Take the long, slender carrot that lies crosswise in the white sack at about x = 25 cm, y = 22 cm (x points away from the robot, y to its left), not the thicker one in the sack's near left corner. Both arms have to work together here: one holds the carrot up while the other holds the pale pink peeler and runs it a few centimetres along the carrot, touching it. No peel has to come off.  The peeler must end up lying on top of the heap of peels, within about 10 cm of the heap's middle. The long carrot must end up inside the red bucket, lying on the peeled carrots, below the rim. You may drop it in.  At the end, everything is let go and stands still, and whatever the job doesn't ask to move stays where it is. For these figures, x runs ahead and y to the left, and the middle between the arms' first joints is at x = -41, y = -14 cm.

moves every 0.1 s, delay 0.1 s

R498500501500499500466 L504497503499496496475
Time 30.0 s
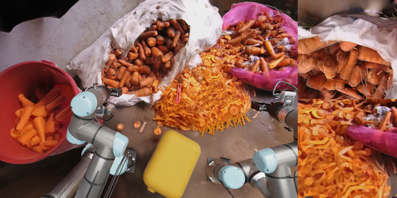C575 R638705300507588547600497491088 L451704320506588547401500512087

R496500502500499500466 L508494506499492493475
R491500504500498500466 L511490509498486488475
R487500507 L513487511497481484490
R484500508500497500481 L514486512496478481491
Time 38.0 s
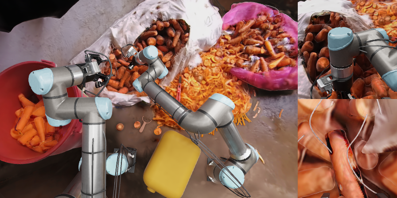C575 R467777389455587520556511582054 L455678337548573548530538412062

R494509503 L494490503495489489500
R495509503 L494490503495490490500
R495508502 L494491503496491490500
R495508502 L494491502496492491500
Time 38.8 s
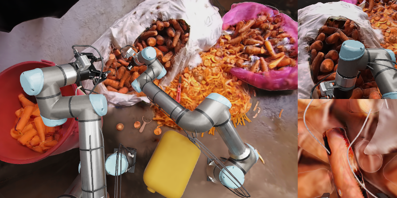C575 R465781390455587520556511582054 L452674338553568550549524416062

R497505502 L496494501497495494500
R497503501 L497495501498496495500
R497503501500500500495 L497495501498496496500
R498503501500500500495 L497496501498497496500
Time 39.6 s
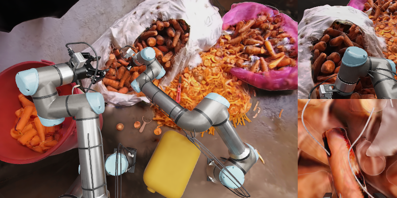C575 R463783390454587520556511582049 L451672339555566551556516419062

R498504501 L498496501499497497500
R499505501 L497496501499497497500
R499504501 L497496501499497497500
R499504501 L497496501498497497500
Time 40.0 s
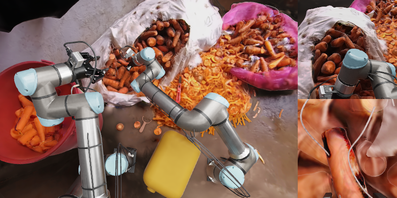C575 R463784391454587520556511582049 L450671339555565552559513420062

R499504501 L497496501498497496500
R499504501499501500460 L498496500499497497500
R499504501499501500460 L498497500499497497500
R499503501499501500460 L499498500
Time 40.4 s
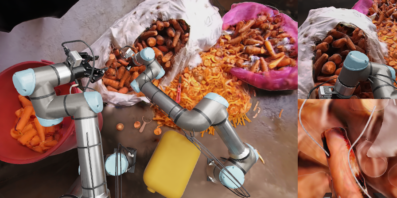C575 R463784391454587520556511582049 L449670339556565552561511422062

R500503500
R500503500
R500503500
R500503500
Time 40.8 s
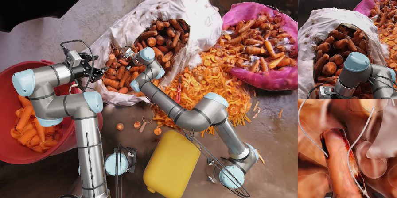C575 R462784391454587520556511582047 L449670339556564553562510422062

R500503500
R500503500
R500503499
R500503499
R500503499
R500503499
R500503499
R500503499
R500500501 L496496501497496495500
R500498503 L492492502495492490500
R500496503 L488488502492489485500
R500495504 L485485503491487482500
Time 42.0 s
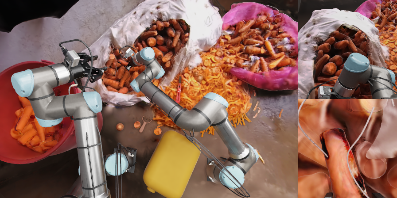C575 R462784391454587520557511582047 L448669339557563553565506424062

R500493504501499500490 L484483503491486481500
R500491503 L483483502490485480500
R499489502501497500490 L483482502490485480500
R499487501501496500490 L482482501490486480500
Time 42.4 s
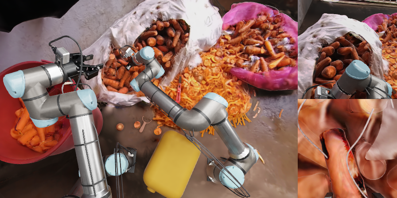C575 R462784391455587519556511582047 L445666340560558555573490432062

R498484500501493500490 L482483501490486480500
R498482499500492500490 L482483501491487481500
R499481498500491500490 L482483501491488481500
R500480498500491500490 L481483500491488481500
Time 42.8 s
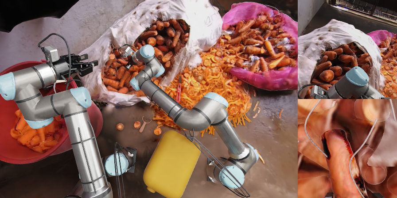C575 R462781391454587517552511585046 L441662340562553557577472443062

R502480498500493500490 L481484500491489481500
R504479498500496500490 L481484500491489481500
R507477497 L481484499491489482500
R509474497 L481484499491489482500
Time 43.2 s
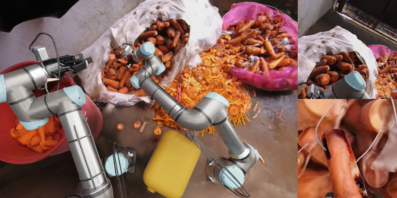C575 R462778391453587514547511588046 L436658340565548560576456453062

R510473497 L481484498491490482500
R512475496 L481484498491490482500
R512475496 L481484498492491482500
R512475496 L481485498492491483500
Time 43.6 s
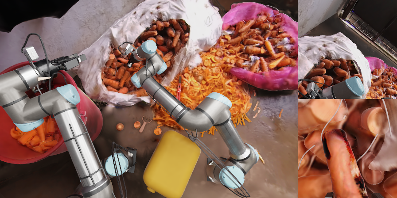C575 R464772390453587514546511588046 L431654340566543562572441463062

R509480497 L485489498494494487500
R507485498 L490492499496496491500
R504489499 L494495499498498495500
R502492499 L497497500499499497500
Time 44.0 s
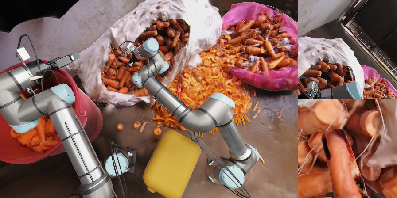C575 R467768389453587514546511588046 L428651339567538563567431471062

R501494500 L498499500
R501495500
R501496500
R501497500
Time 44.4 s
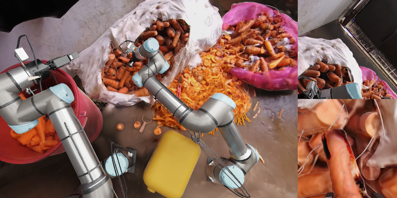C575 R467767389453587514546511588046 L427651339568537564565430472062

hold
hold
hold
hold
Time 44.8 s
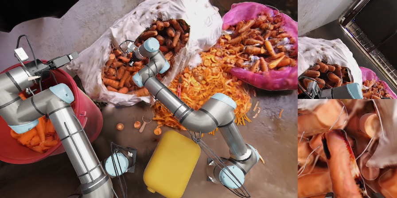C575 R467767389453587514546511588046 L427651339568537564565430472062

hold
R499500500
R497496500500502501490
R494490500500505503490
R490482501499508504490
R485474500499512506490
R481466500498516508490
R477456500498519510490
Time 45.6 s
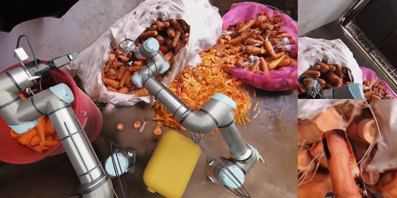C575 R465763389451586516551513585046 L427651339567537564565430472062

R474448499497522513490
R472441498496524515490
R470434497495526517490
R469428495493528520490
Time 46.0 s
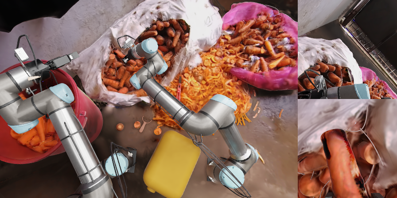C575 R460752389447581523564520574046 L427651339568537564565430472062

R468422493492529522490
R468417491491530525490
R468413489489530527490
R469410486488530529490
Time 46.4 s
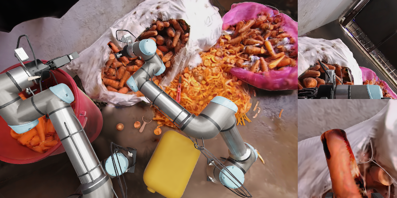C575 R452735388440573532575537556046 L427651339568537564565430472062

R471407483486529531490
R473405481485528532490
R475404479484527534490
R478404477483526535490
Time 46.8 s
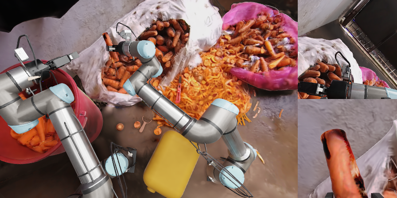C575 R445713384432561541573560532046 L427651339568537564565430472062

R480404475482524535490
R483406474481522536490
R486409473481519535490
R489413473481517535490
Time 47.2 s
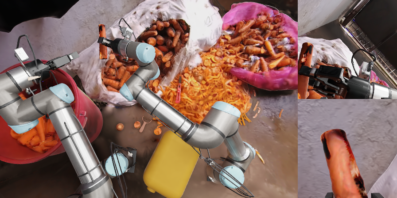C575 R440691379426547549557582507046 L427651339568537564565430472062

R492417473481515534490
R495423474482513532490
R497429475483511530490
R498436476485509527490
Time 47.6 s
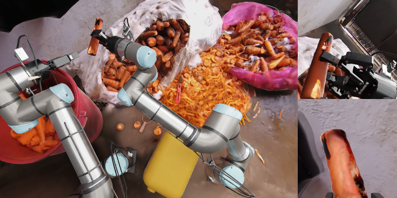C575 R437671373422533553531594488046 L427651339568537564565430472062

R499444479486507524490
R500453482488505520490
R501462485491504516490
R501472489493502512490
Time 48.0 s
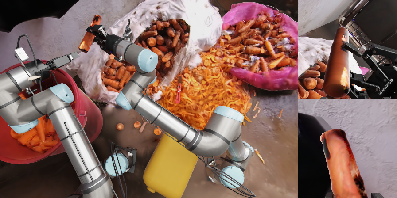C575 R437657368419523555510596475046 L427651339568537564565430472062

R501482493496501508490
R500489495498501505490
R500493497
R500496498
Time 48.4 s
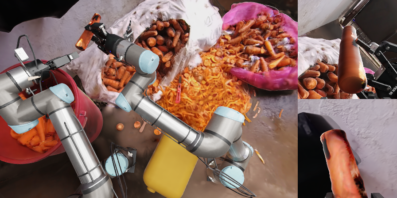C575 R437652366419518555502596471046 L427651339568537564565430472062

R500498499
hold
hold
hold
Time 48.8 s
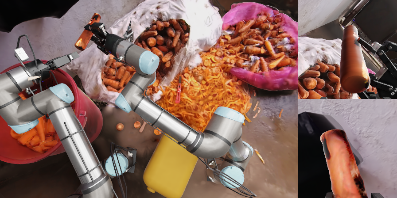C575 R437652365419518555501596471046 L427651339568537564565430472062

hold
R498501495
R496501490499501500490
R496501490
R495501488498503500490
R495502487498503501490
R495502487498504501490
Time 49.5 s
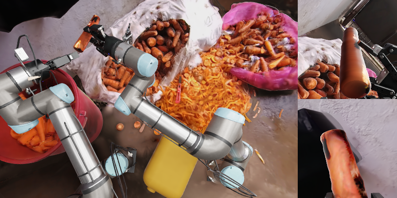C575 R436652363419518556501595470046 L427651339568537564565430472062

R495502487498503501490
R495501487
R495501488
R495500489
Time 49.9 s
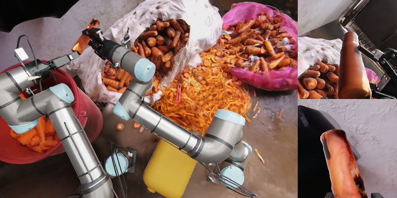C575 R435652360421518558499595468046 L427651339568537564565430472062

R495500490
R496500491
R496500492
R496500492
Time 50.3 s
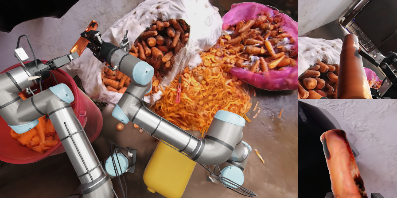C575 R433652357421519558499595468046 L427651339568537564565430472062

R497500493
R497500494
R498500495
R498500496
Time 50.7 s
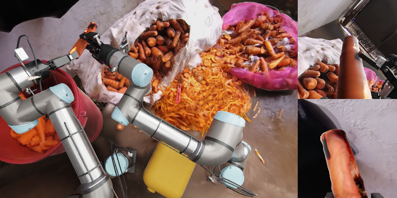C575 R433652355421519558499595468046 L427651339568537564565430472062

R498500496
R498500496
R498500496
R498500496
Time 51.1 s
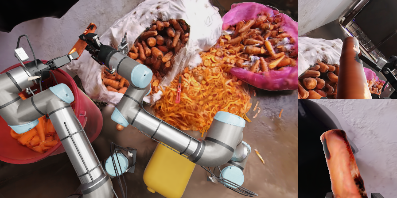C575 R432652354421519558499595468046 L427651339568537564565430472062

R498500496
R499500497
R499500497
R499500497
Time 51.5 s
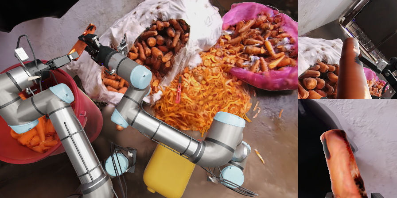C575 R432652354421519558499595468046 L427651339568537564565430472062

R498500497
R498500497
R498500498
R499500498 L500500500500500500460
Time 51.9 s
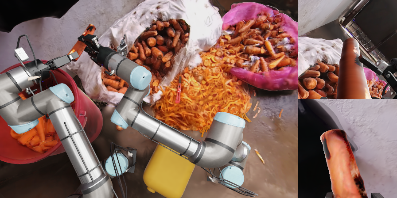C575 R431652353421519558499595468046 L427651339568537564565430472062

R499500498 L500500500500500500460
R499500498 L500500500500500500460
hold
L500500500500500500460
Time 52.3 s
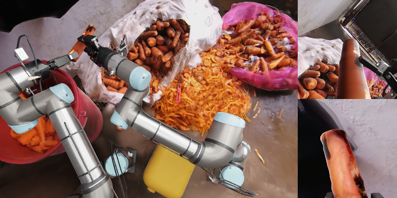C575 R431652352421519558499595468046 L427651339568537564565430472045

L500500500500500500460
L500500500500500500460
L500500500500500500460
R500500499500501500518
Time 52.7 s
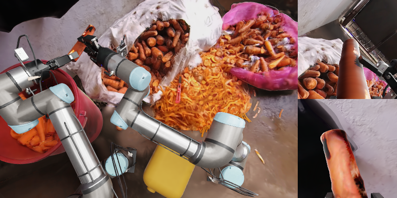C575 R431652352421519558499595468046 L427651339568537564565430472042

R500500499500501500518
R501500499500501500518
R501499499500500500518
R503499499500500500513
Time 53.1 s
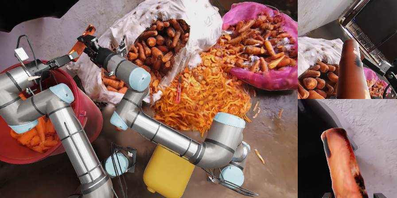C575 R431652352421518559499595468057 L427651339568537564565430472042

R506500499
R509499496
R511498494
R514498492
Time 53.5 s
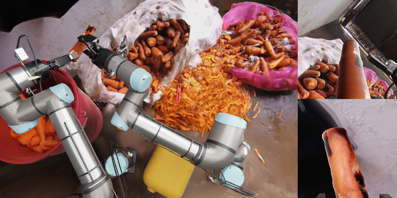C575 R432651351421518559499595468064 L427651339568537564565430472042

R516497490
R517497488
R518497488
R519496487
